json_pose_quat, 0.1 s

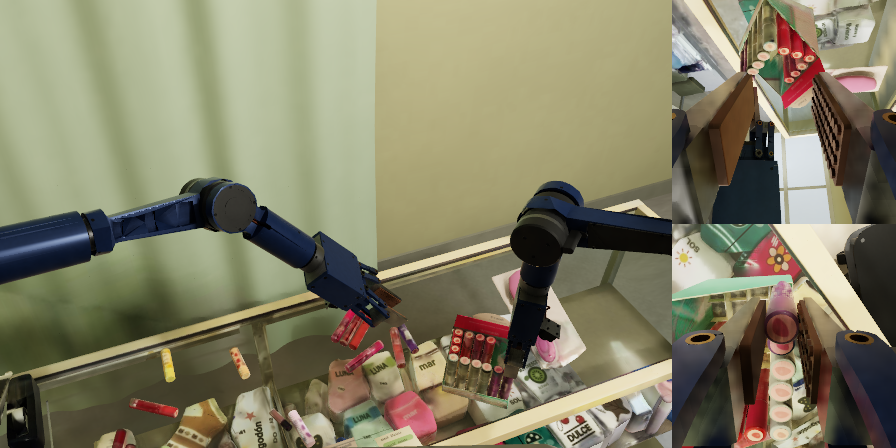R 488 -251 109, -2 1 -100, -94 34 2, 16. L 515 -56 217, 13 -65 -74, 99 14 6, 29. Camera -120 30 936, 76 0 -65, -1 -100 -2
{"right": {"position": [0.488, -0.251, 0.109], "rotation": [0.004, 0.572, -0.820, -0.010], "gripper": 0.016}, "left": {"position": [0.515, -0.056, 0.217], "rotation": [0.286, 0.621, 0.698, -0.214], "gripper": 0.029}}

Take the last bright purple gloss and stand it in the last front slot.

{"right": {"position": [0.488, -0.251, 0.106], "gripper": 0.009}, "left": {"gripper": 0.030}}
